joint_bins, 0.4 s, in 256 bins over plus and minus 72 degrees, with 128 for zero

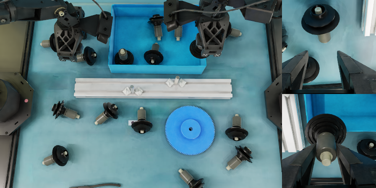R joints -25 1 15 0 75 -25, 148 -154 165, -1 -1 -100, 100 -2 -1, 26. L joints 32 -4 33 -1 62 37, 159 214 107, -1 2 -100, -100 8 1, 35. Camera -184 3 801, 27 3 -96, 1 -100 -2

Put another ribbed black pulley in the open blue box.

128 130 129 128 125 128 0 129 126 131 128 126 123 142
